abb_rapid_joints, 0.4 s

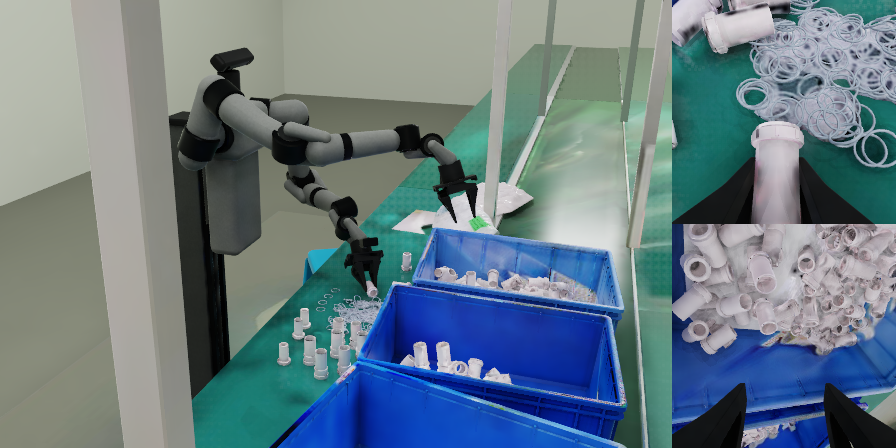R joints -66 12 -48 -67 -45 17 -81, 646 -77 271, 36 -15 -92, 88 38 28, 43. L joints 4 33 -38 -125 3 43 -18, 401 -41 28, 42 -63 -65, -84 -54 -2, 23. Camera 894 -1727 848, -31 89 -34, 94 33 0
T_ROB_R: MoveAbsJ [-65.6,12.1,-48.1,-67.0,-44.6,17.1,-81.1], vmax, fine, tool0;
T_ROB_R: g_MoveTo 43.3;
T_ROB_L: MoveAbsJ [3.9,33.3,-37.7,-124.6,2.9,43.0,-17.7], vmax, fine, tool0;
T_ROB_L: g_MoveTo 23.4;

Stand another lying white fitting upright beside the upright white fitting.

T_ROB_R: g_MoveTo 44.1;
T_ROB_L: MoveAbsJ [-12.6,37.2,-44.7,-130.9,2.4,64.8,-23.0], vmax, fine, tool0;
T_ROB_L: g_MoveTo 12.7;
